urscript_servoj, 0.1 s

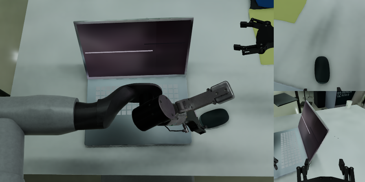R joints 73 64 -86 -66 68 -5 65, 523 -256 246, 31 88 -37, 94 -33 0, 70. L joints -67 17 91 -104 -87 49 25, 328 -149 108, 19 -57 -80, -95 -33 1, 70. Camera 138 4 864, 33 4 -94, 3 -100 -4
servoj([1.2759, 1.1229, -1.4951, -1.1459, 1.1891, -0.0842, 1.1307]) # right
rq_move(3) # right
servoj([-1.1688, 0.3049, 1.5836, -1.8192, -1.5162, 0.8495, 0.4324]) # left
rq_move(3) # left

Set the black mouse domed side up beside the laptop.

rq_move(0) # right
servoj([-1.2036, 0.3570, 1.5896, -1.8759, -1.5361, 0.8315, 0.4316]) # left
rq_move(1) # left
